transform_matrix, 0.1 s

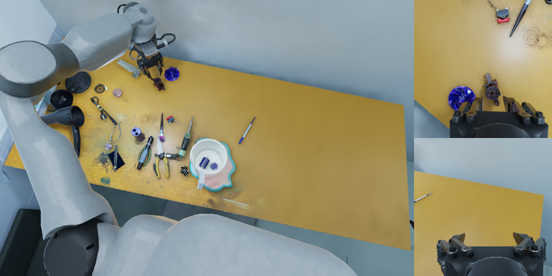R 295 -572 220, 69 40 -60, 48 -88 -4, 89. L 575 365 81, 0 0 -100, -71 71 0, 38. Camera 112 8 946, 30 9 -95, 29 -96 0
right matrix: 0.543 0.482 0.688 0.295 0.266 -0.876 0.403 -0.572 0.797 -0.036 -0.603 0.220; gripper: 0.089
left matrix: -0.708 -0.706 0.002 0.575 -0.706 0.708 0.004 0.365 -0.004 0.002 -1.000 0.081; gripper: 0.038

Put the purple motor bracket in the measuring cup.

left matrix: -0.708 -0.706 0.001 0.575 -0.706 0.708 0.002 0.365 -0.002 0.001 -1.000 0.080
